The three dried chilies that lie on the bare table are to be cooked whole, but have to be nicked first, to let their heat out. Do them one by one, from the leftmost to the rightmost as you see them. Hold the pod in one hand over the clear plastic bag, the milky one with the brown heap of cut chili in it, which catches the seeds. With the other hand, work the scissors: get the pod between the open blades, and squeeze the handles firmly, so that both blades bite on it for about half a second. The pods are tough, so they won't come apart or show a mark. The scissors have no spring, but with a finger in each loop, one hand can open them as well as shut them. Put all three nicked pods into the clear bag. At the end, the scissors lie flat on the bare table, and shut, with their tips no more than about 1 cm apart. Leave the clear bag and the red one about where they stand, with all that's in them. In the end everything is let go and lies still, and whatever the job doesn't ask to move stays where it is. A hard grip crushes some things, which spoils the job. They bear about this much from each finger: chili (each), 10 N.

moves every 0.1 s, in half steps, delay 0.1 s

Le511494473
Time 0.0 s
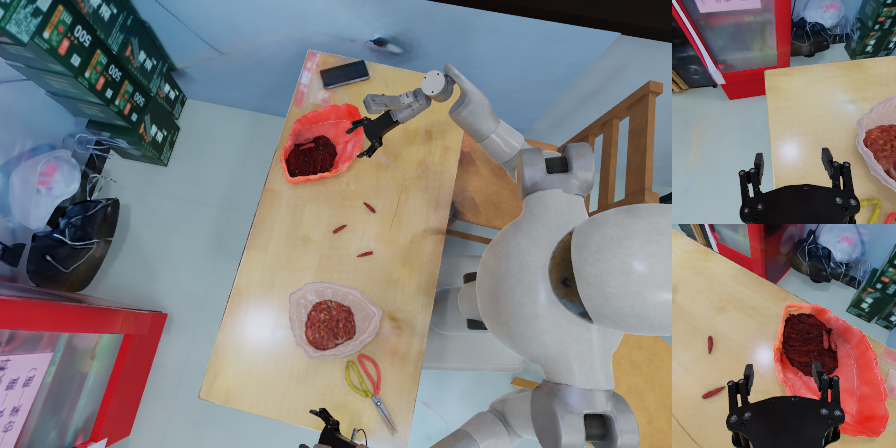C575 R514746376424558471462496592071e628734353 L485750193423559524530499595071e604743198

Le522486447
L504506497e526480436
L504506499e523476434
L504506499e522472434
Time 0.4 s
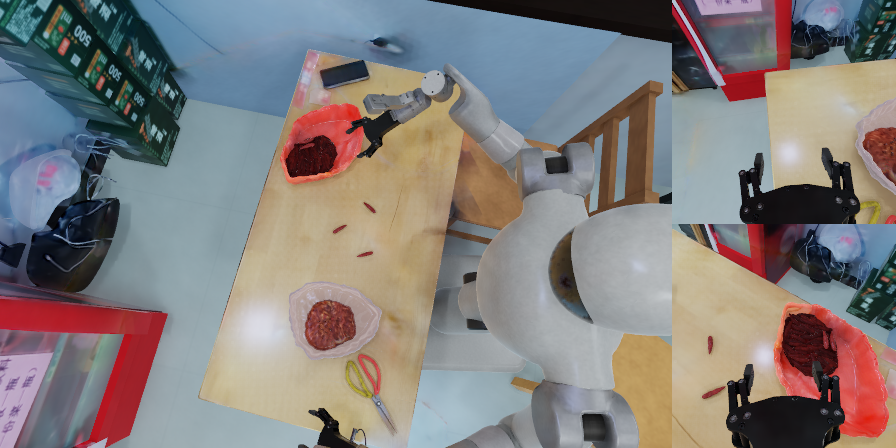C575 R514746376424558471462496592071e628734353 L484749193423558525529498596071e607740189

L504506499e518468437
L505508497e518460429
L507512493493500497500e519452423
L506512491493500497500e516446419
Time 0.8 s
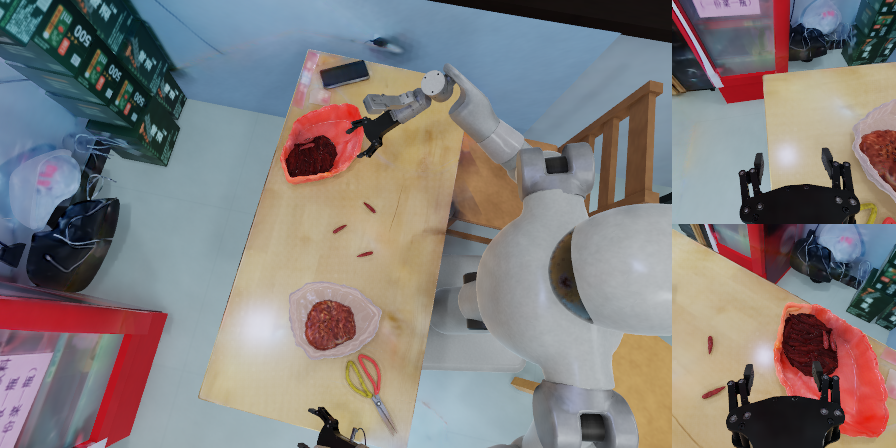C575 R514746376424558471462496592071e628734353 L484748194422557526530498595071e610735178

L507512493495500495500e512440420
L505510493e507436421
L503508495e505432424
L503508495e503426424
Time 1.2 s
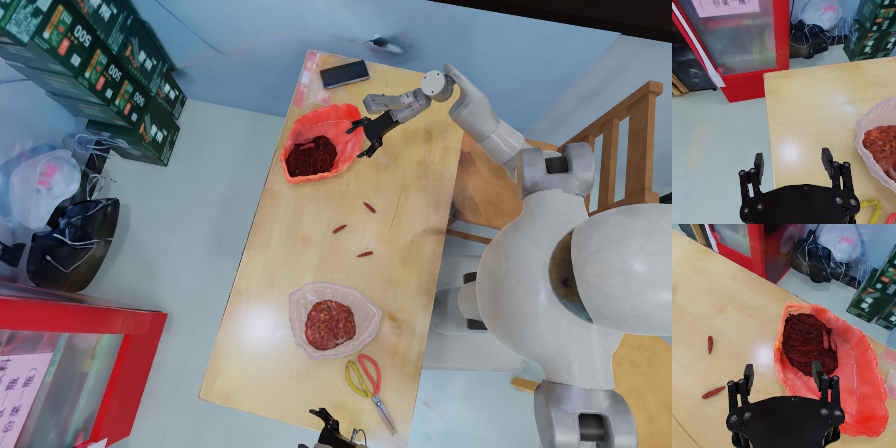C575 R514746376424558471462496592071e628734353 L484749193423558525531500595071e612727167

L503508495e498422427
L503506495e495422434
L503506495
L503506495
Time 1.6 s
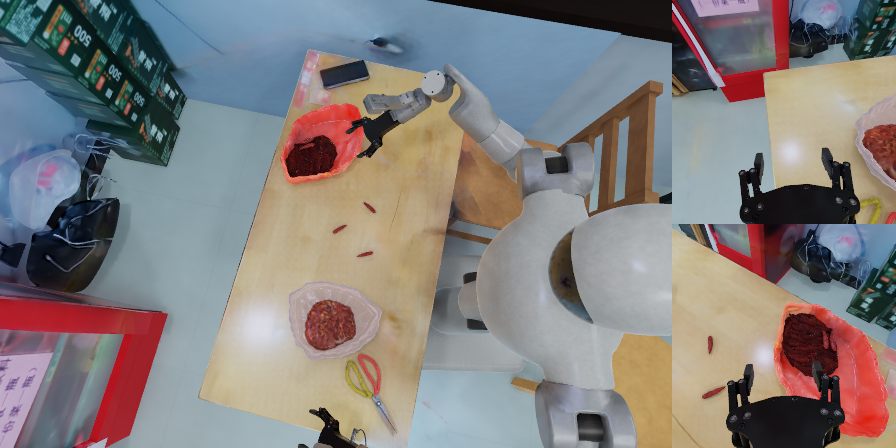C575 R514746376424558471462496592071e628734353 L484749193423559525531501595071e611717157

hold
hold
hold
hold
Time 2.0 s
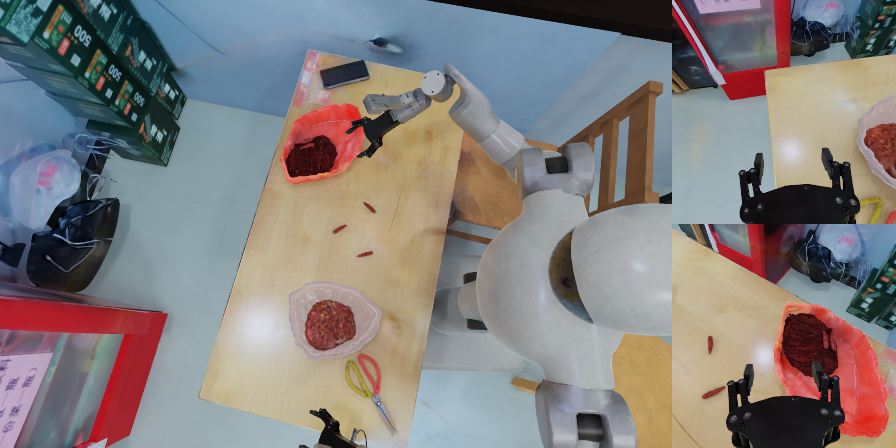C575 R514746376424558471462496592071e628734353 L485750193423559524530500595071e611714155

hold
hold
hold
hold
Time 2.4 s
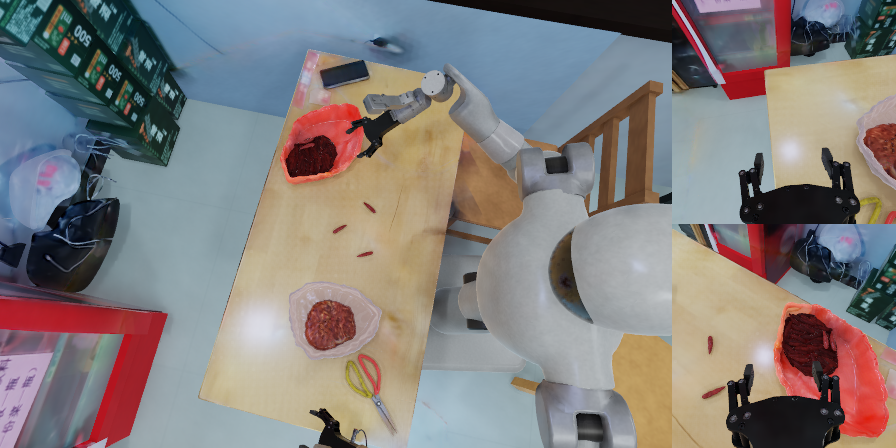C575 R514746376424558471462496592071e628734353 L485750193423560524530500595071e611713154

hold
R505510473502500498460 L511510512495506493471
R507520444501500494460 L523518522489514486472
R509522443499500494469e537488493 L519512523491514487482
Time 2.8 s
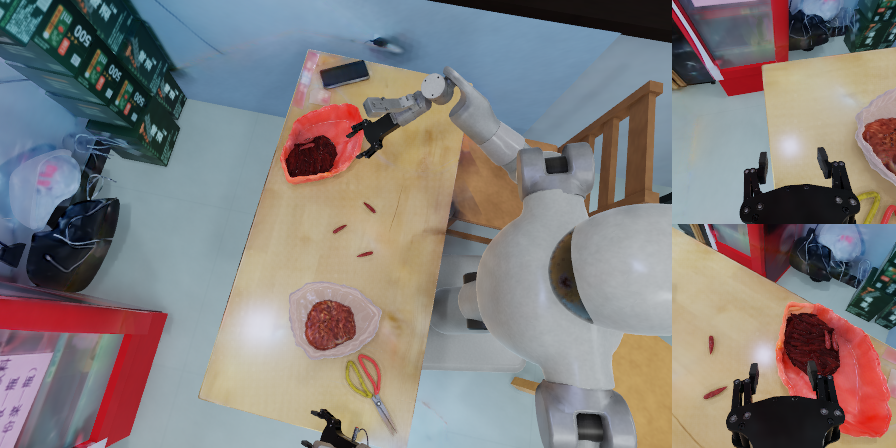C575 R514747373424559472462495592050e629734352 L486752194427563525533501594054e610712153

R509520445501500496487e541482500 L519512523489514486500
R516530440504498491500 L524516528487516484500
R511522445501498494500 L519508525489514488500
R509520445499500494500 L519512523489516488500
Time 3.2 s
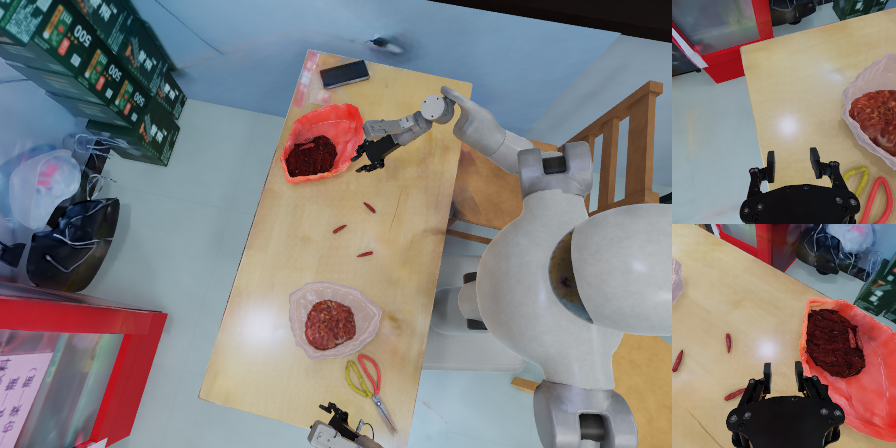C575 R516752361427562472462496592029e636732350 L491756198437573526542504590043e605708151

R512524436501500494500 L522516526487518484500
R509520443e519496484 L518512519487514486500e467472486
R509520445501500494500e518496486 L516508521487514488500e465470487
R512524436500500492500 L520514520485518487500
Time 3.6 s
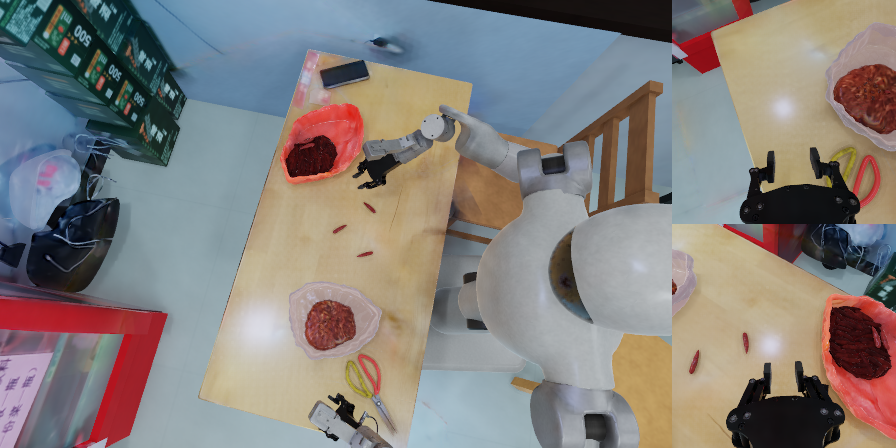C575 R518757349430566474462497592028e639733345 L497760203450583525554507584043e598704149

R509518443 L516510521489514488500
R509520445501498496500 L516512519489514488500
R512522436503500493500 L522516526487518484500e456490503
R509516443 L517512523489514488500e459486500
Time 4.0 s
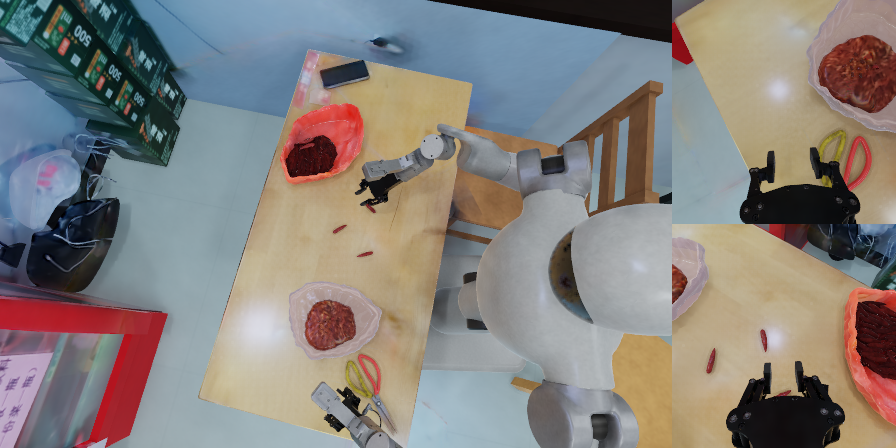C575 R519761337432569474462497592028e641733341 L502764208463590522564508576043e591702148

R509518443499498494500 L515508522489514488500
R510524437500500492500 L523516522487516484500
R507518445 L515510524489514488500
R507522445499500496500 L513512514485514489500e441448500
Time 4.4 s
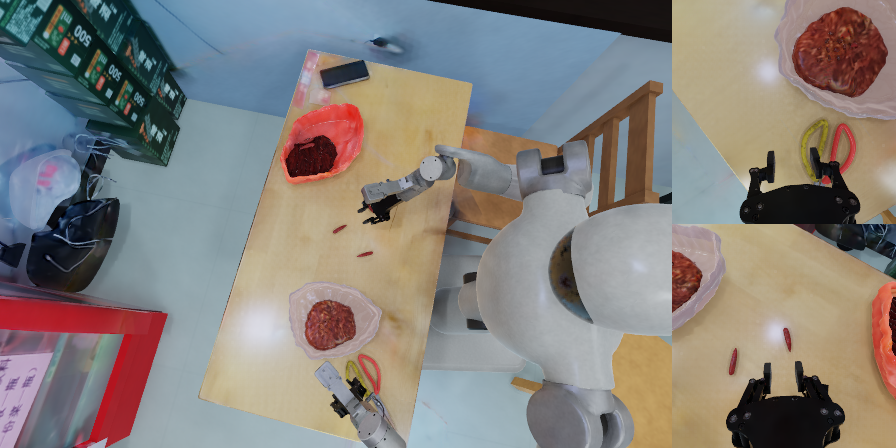C575 R521765327435572474461498592028e642733337 L506767212473594520572506570043e583698149

R511532441501500494500 L516520517483516487500
R508526447 L511514516488514490500
R507534456499500496500 L512520518487516488500
R507542456501500494500 L518532521487516486500
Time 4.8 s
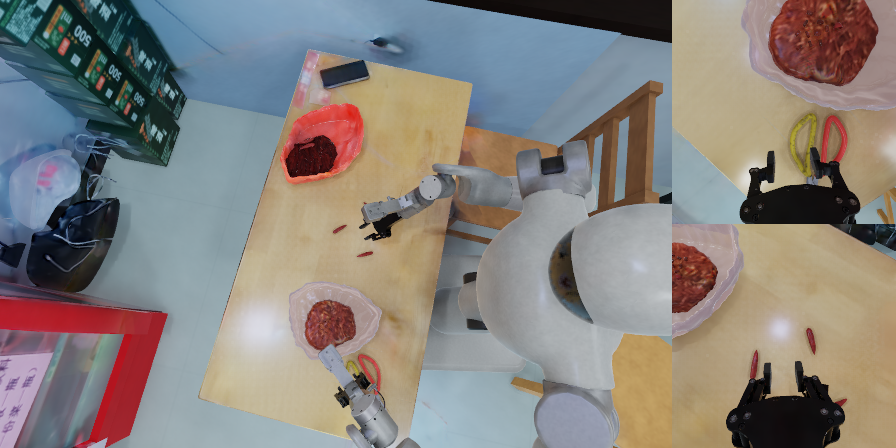C575 R522770317437573475461498592028e643733332 L510772216484598513579505561043e572690150

R509540455499500494500 L514528520489514488500
R505522476 L506514511493508493500
R504520481 L506514509495508495500
R504522481502500498500e499500506 L508518511495508493500
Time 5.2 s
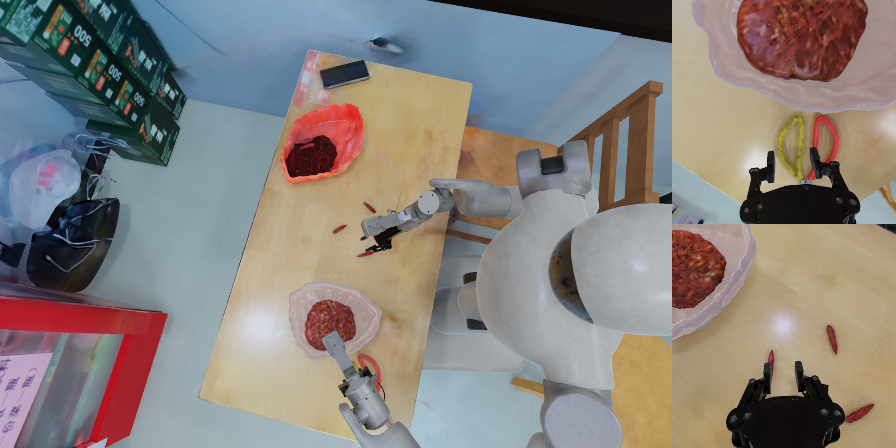C575 R523776310439575475461499592028e644733329 L513777219493599507584502554043e562687155

R506522478e498500511 L509520513495506493500e465482521
R503518485 L506514509495506495500e469478518
R502514487 L501510504496506499500
R502512491500500498500 L501508506498504498500
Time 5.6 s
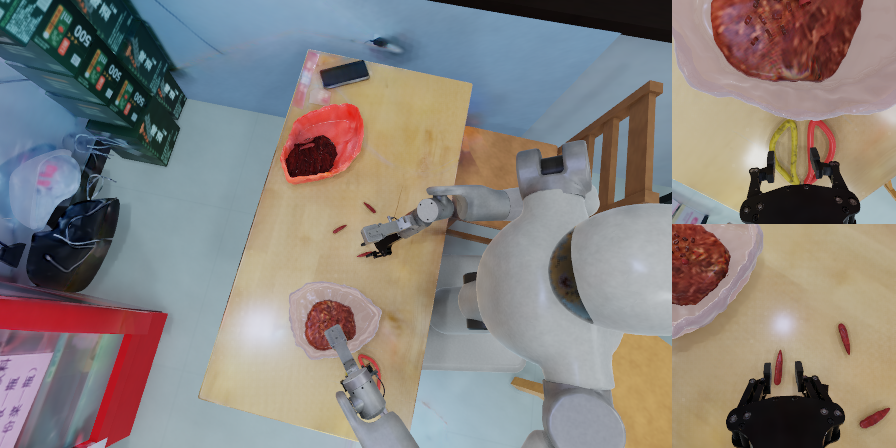C575 R524780307439576475461499592028e644733329 L515781220497600504586500551043e557684158

R502510491 L503508505497504496500
R501508494 L503506505e476476515
R500508492e496502513 L503506504498504498500e475470517
R501508494e495502515 L496504501496504501500
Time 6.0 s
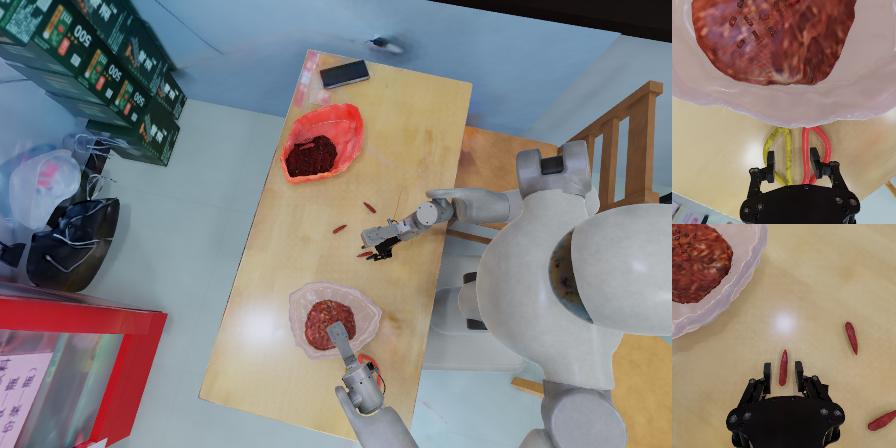C575 R524782305440576475462500592028e644733328 L517783221500600503587499549043e554682160

R501508496 L501504504498502498500
R499504496 Le488486511
Le489486508
L494496499
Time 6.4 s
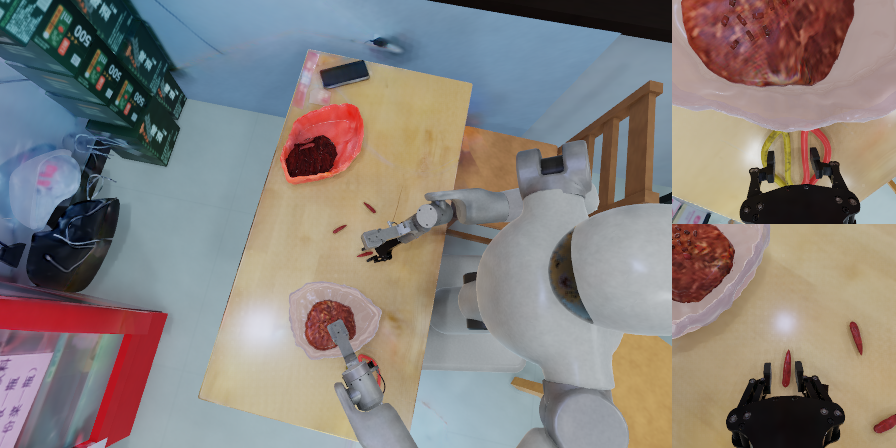C575 R524783304440576475461500592028e644733330 L517784222501600501588499548043e551680162

L496498501
hold
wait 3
L502502502
L507506503
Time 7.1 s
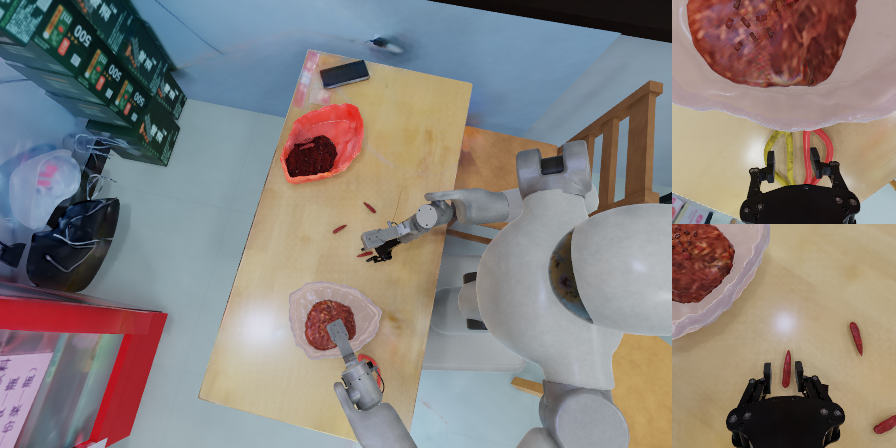C575 R524783304440576475461500592028e643733330 L516784222500600501588499548043e551679163

L509508504
L511508506e486480511
L509508506e483474516
L504504497
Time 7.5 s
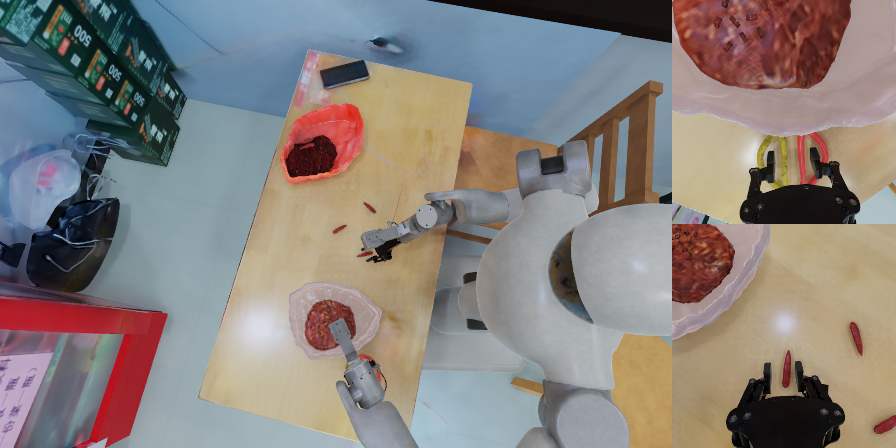C575 R524783304440576475461500592028e643733330 L518786223501600502588499548043e550678163

L504508499
L502510502
L502510502e485484515
L502512500e483480518
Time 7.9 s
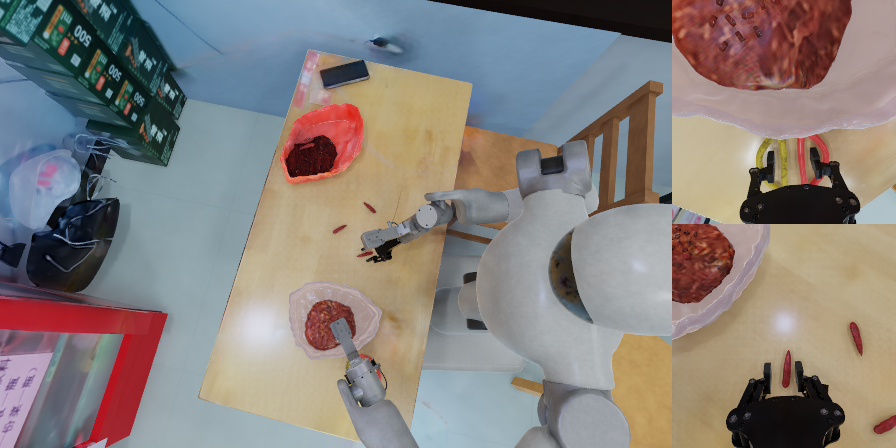C575 R524783304440576475461500592028e643733330 L519787223501600502588499548043e549676165

L497510495
L500500500
hold
L500498500
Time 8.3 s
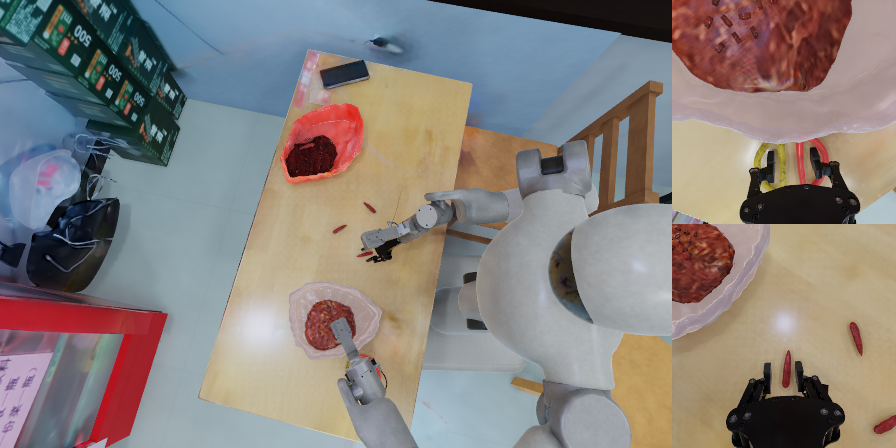C575 R524783304440576475461500592028e643733330 L519788223500600501588499548043e547674167

L502498498
hold
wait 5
L499500496
L499500494498500500500
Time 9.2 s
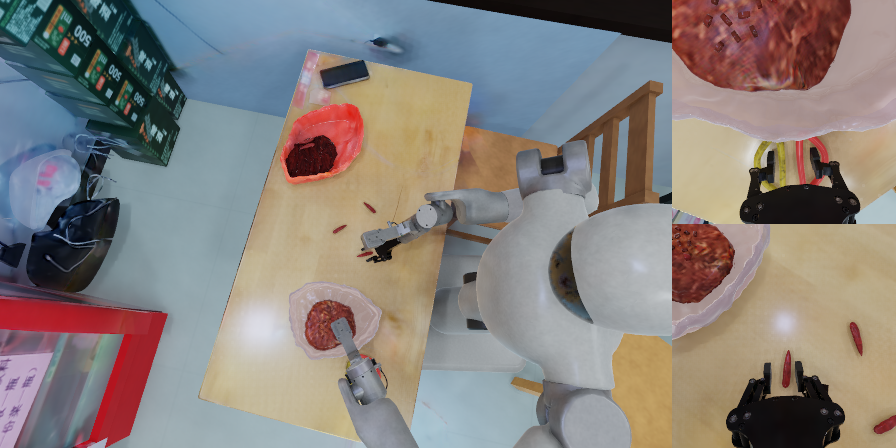C575 R524783304440576475461500592028e643733330 L519787223500600501588499548043e547674166

L499502496
L500504500e492490510
L500506502e490490512
L496506501
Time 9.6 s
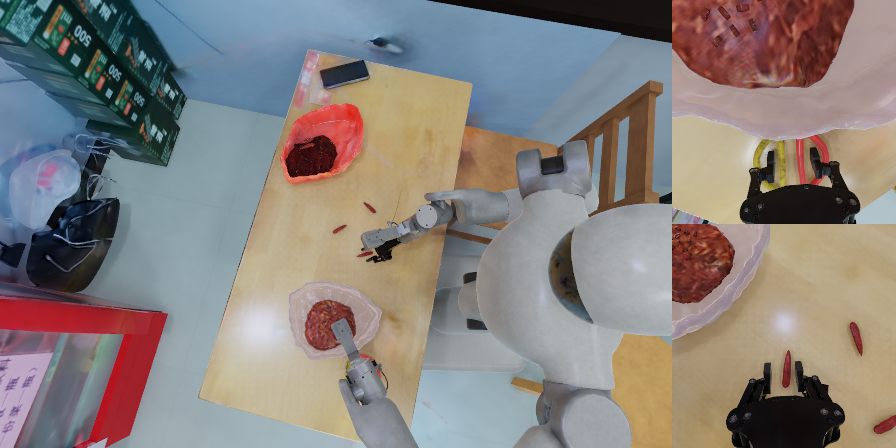C575 R524783304440576475461500592028e643733330 L519788222501600500588499548043e547673167

L498506500
L498506500
L500508502
L500508502
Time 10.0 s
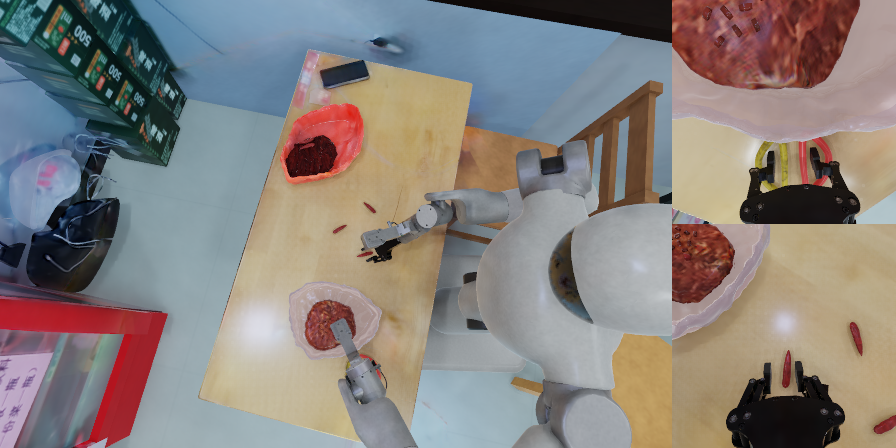C575 R524783304440576475461500592028e643733330 L519789222500600500588500548043e546673168

L500508502
L500508502
L500508502
L498508500
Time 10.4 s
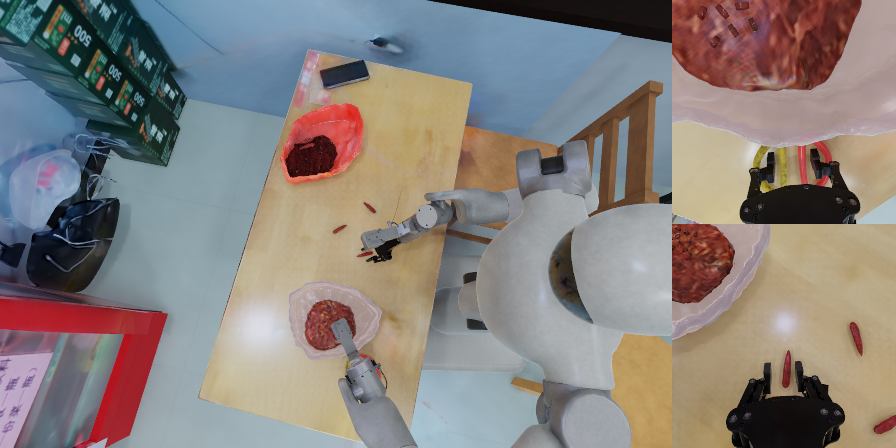C575 R524783304440576475461500592028e643733330 L519790222500600500588500548043e546673168

L500500500
hold
L500498500
hold
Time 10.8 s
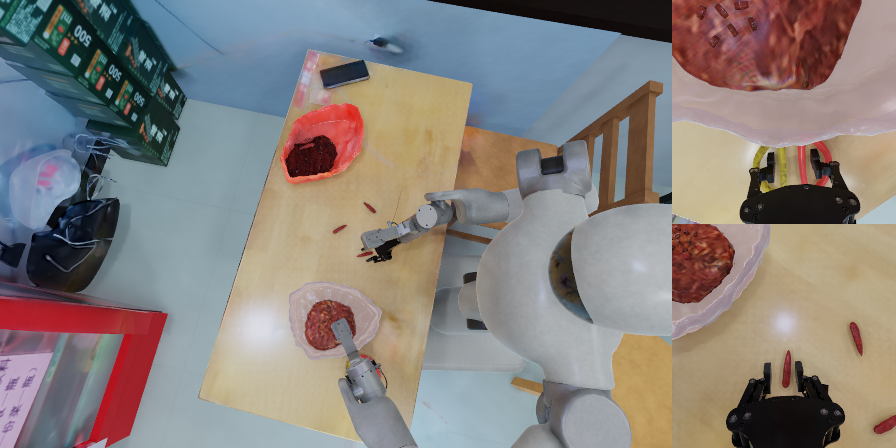C575 R524783304440576475461500592028e643733330 L519790222500600500588500548043e546673168

hold
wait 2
L500500500500500500460
L500500500500500500460
L500500500500500500471
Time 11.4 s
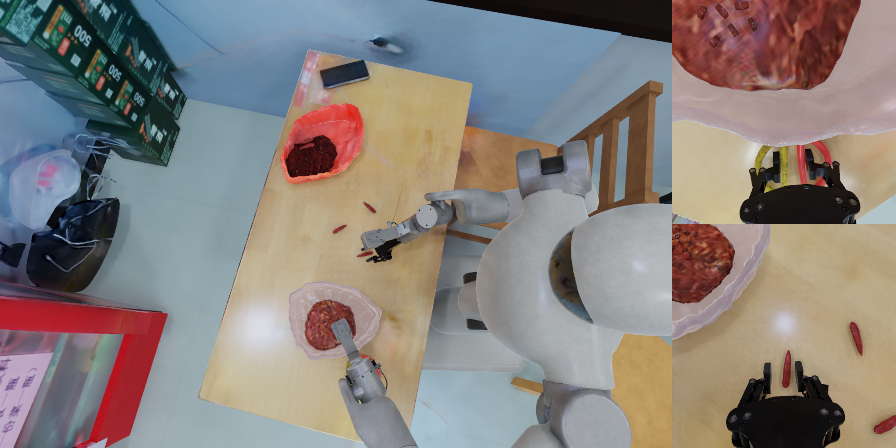C575 R524783304440576475461500592028e643733330 L519790222500600500588500548026e546673168

L500500500500500500480
L500500500500500500480
L500500500500500500480
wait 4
L506474489
L510448480
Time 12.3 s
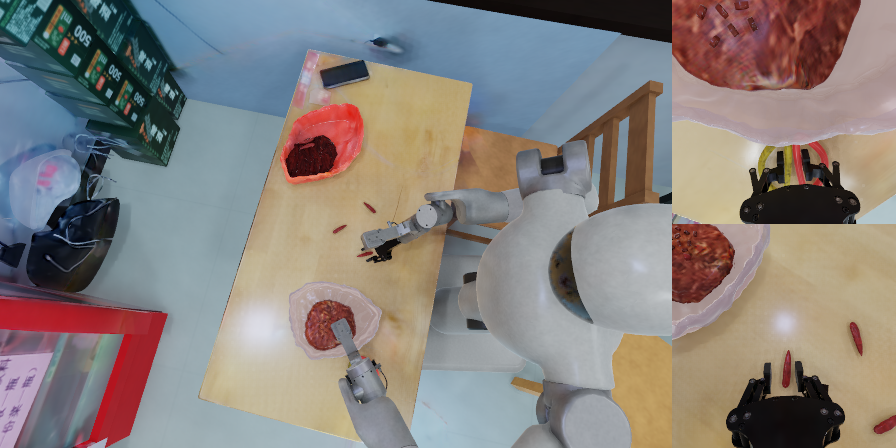C575 R524783304440576475461500592028e643733330 L519789222500600500588500548021e547672167

L495430497514502507490
L483420518529506514490
L480416522534508518490
L480416520534506518490
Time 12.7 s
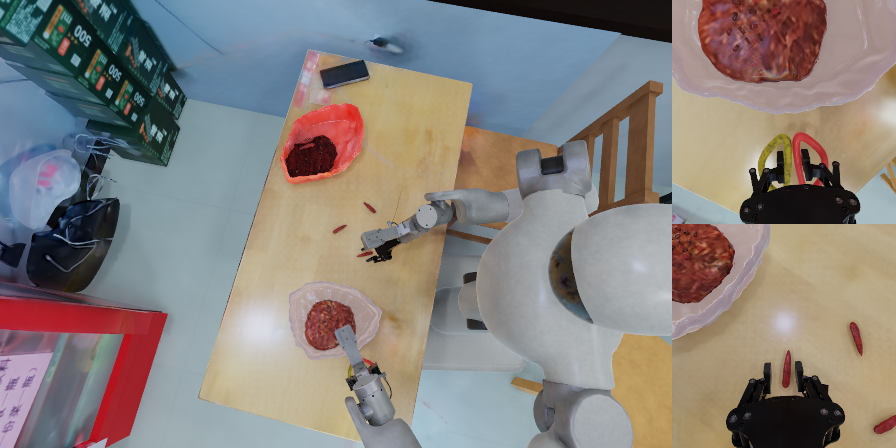C575 R524783304440576475461500592028e643733330 L518775222494599514590499544021e556666158

L480418520534506516490e581502447
L480418520534506516490e578512454
L478418525536506515490
L478420523536506515490
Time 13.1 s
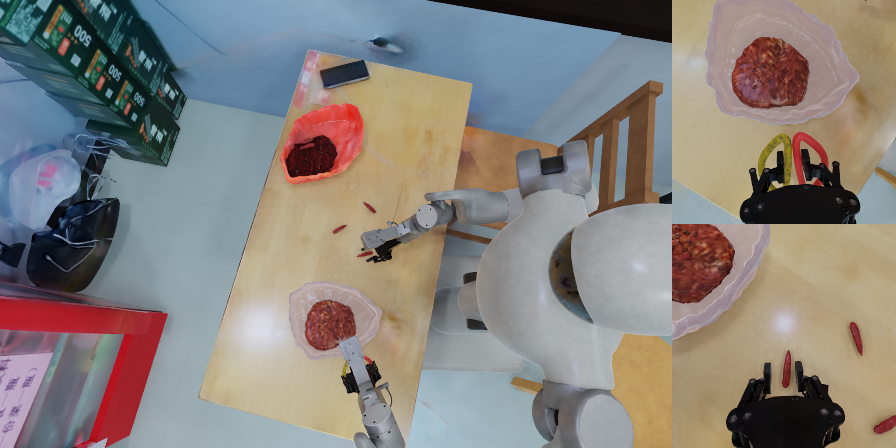C575 R524783304440576475461500592028e643733330 L515758227485591538592499539021e572665148

L478420521536506515490
L478420521536508515490
L475424519534506516490
L477428517533506514490
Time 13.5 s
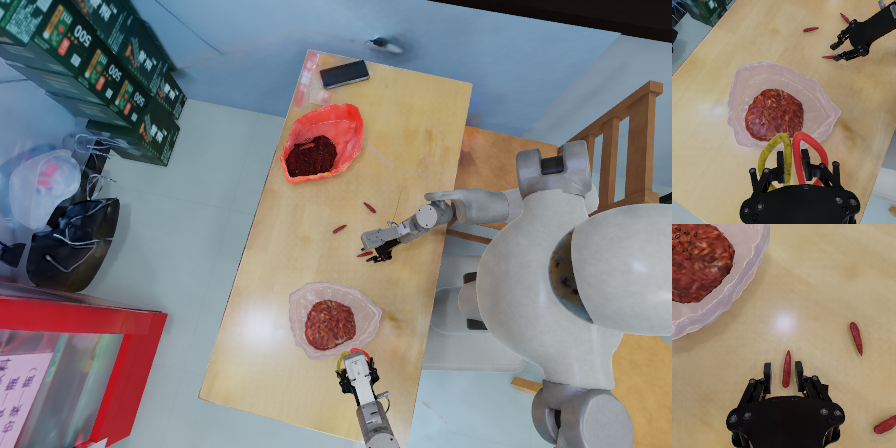C575 R524783304440576475461500592028e643733330 L511742232479576562594499533021e582667144

L479430518535506511490
L477434519537506511490
L479448518537508511490
L479460516535506509490
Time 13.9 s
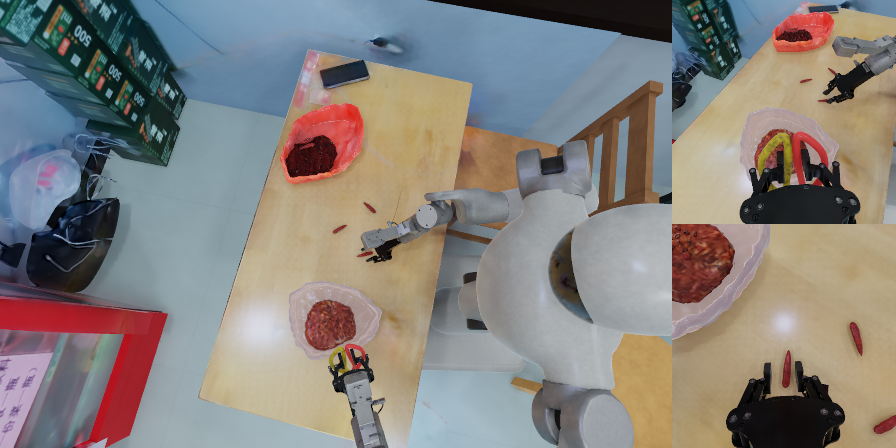C575 R524783304440576475461500592028e643733330 L507728237477555581596500528021e585668143

L481470518534506507490
L484476520534508507490e471518508
L484486520536508507490e462524512
L484492522536508507490
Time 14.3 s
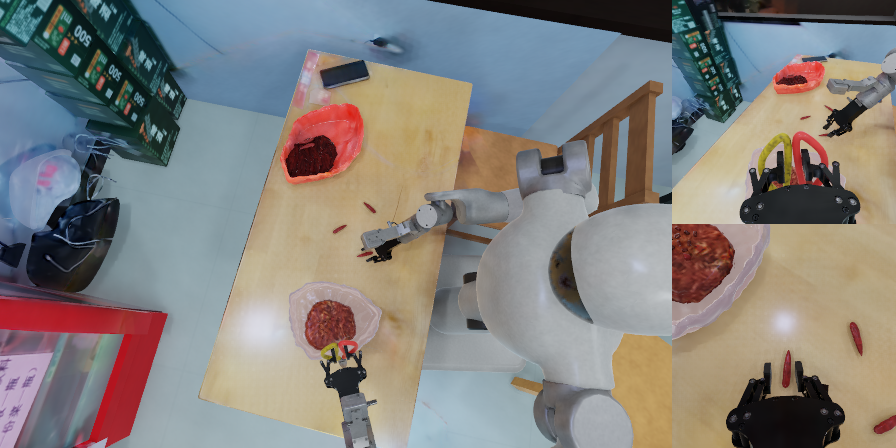C575 R524783304440576475461500592028e643733330 L503720241478530593597500523021e581670144

L486506519534508505490
L486510519531508504490
L490514512521506502490
L492512510515504503490
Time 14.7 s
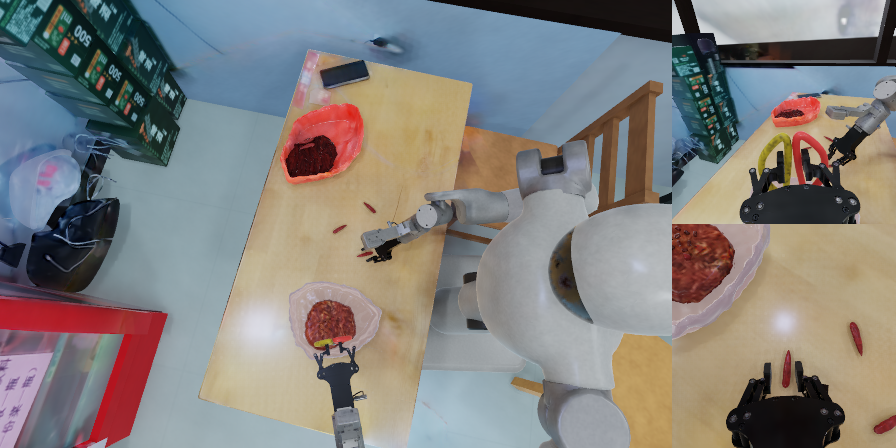C575 R524783304440576475461500592028e643733330 L500720244483506598599500517021e571676148

L491510508513502502490
L494510509513502502490
L495508507511502502490
L495508507511502502490
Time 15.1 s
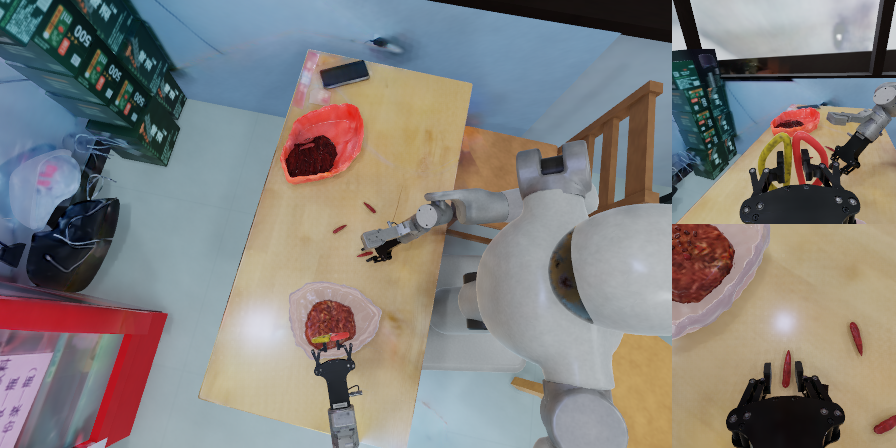C575 R524783304440576475461500592028e643733330 L499722246485497599599500515021e565680151

L493506507513502502490
L495506507508502500490
L499504504
hold
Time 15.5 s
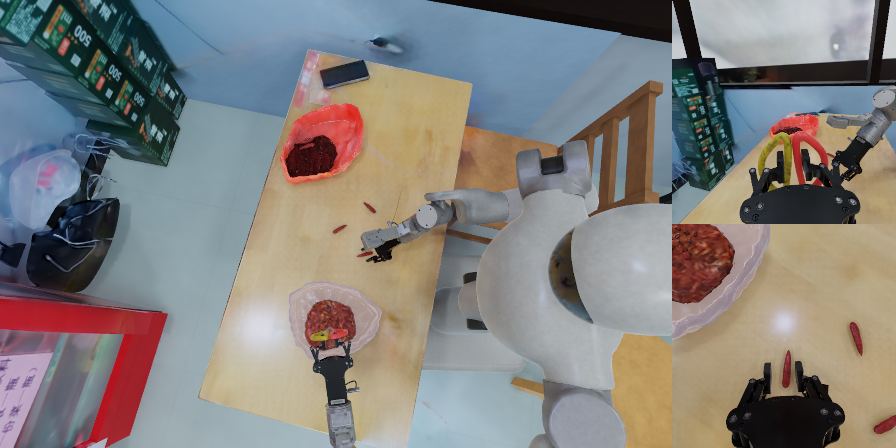C575 R524783304440576475461500592028e643733330 L498724247486491599599499514021e562683154

L498496500
L498496500
L498496500
hold
hold
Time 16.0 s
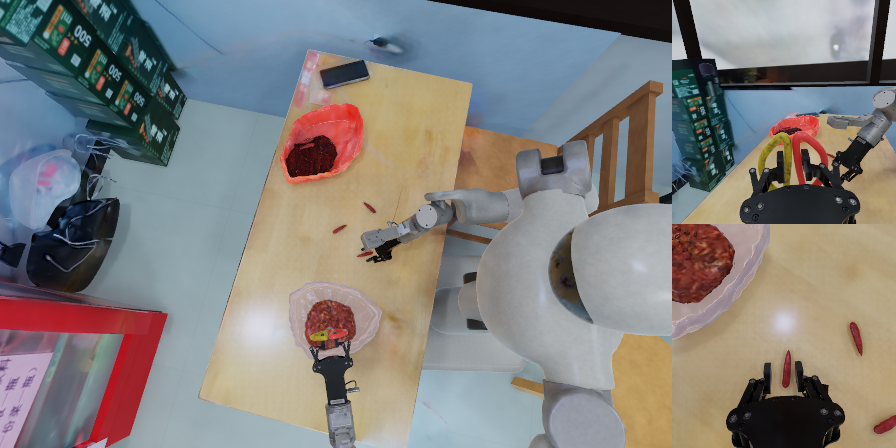C575 R524783304440576475461500592028e644733330 L498724247486490599599499514021e562683154

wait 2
R500504502498504500500
R503508505499508504500
R505512507497510505500
R509512504496508503500e516488501
R507512505498508502500e512490510
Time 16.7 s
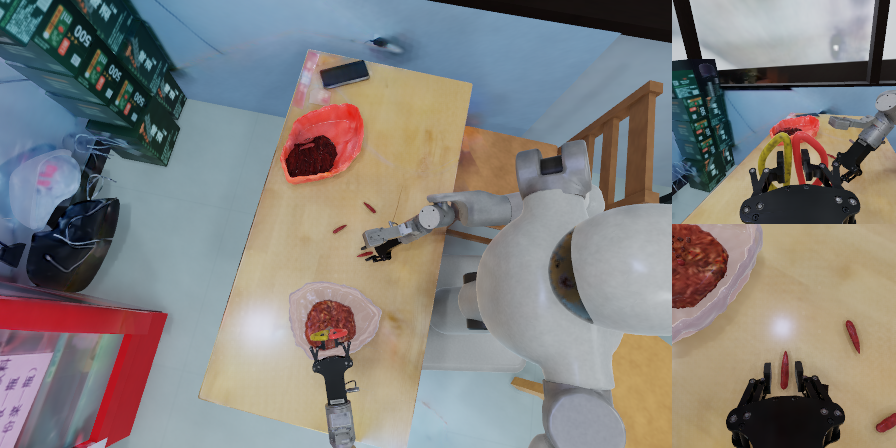C575 R524784305436573477466500594028e646732327 L498724247486490599599499514021e562683154

R507514503498506502500
R507514503498506502500
R507510503498506502500
R507510503e504496520
